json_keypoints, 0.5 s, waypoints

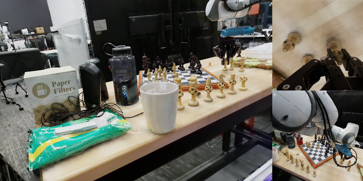R 504 -296 54, -2 0 -100, 50 87 -1, 21. Camera -72 584 266, 83 -46 -33, -51 -85 -9
{"arm": {"points": [505.8, -296.1, 173.8, 493.4, -314.3, 54.1, 514.0, -278.4, 53.6]}}

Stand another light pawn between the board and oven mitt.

{"arm": {"points": [508.4, -304.6, 165.1, 502.8, -313.8, 45.2, 512.9, -296.2, 45.0]}}
